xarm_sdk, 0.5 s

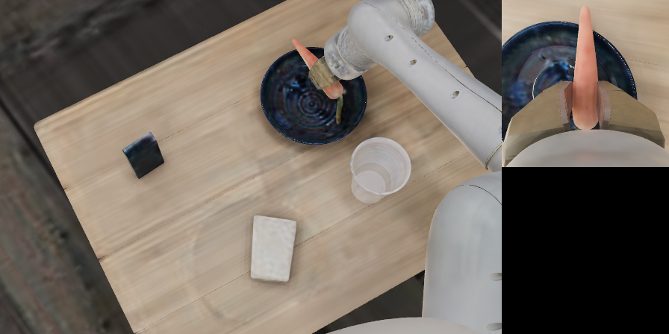R 629 -366 55, 23 19 -96, 23 -96 -13, 26. Camera 178 14 1238, 28 -14 -95, -45 -89 0
arm.set_servo_cartesian([629.5, -365.6, 55.1, -172.1, -15.3, 11.2])
arm.set_gripper_position(170)

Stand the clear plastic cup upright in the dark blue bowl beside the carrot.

arm.set_servo_cartesian([627.8, -366.5, 53.7, -172.1, -15.3, 11.3])
arm.set_gripper_position(247)
